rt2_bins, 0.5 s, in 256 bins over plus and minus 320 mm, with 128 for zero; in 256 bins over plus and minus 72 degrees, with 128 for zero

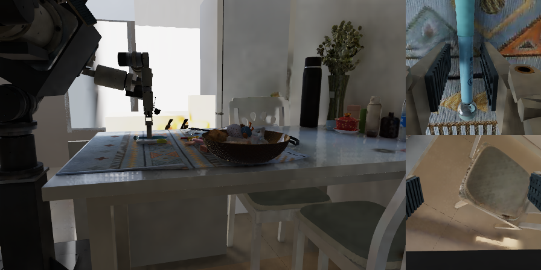R 212 -486 338, 56 -1 -83, 46 -83 32, 76. L 293 168 24, 1 -1 -100, 0 -100 1, 23. Camera 273 -960 214, 22 96 -17, 98 -22 0

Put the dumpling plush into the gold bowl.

0 128 128 128 128 128 128 0 130 128 138 129 128 128 54
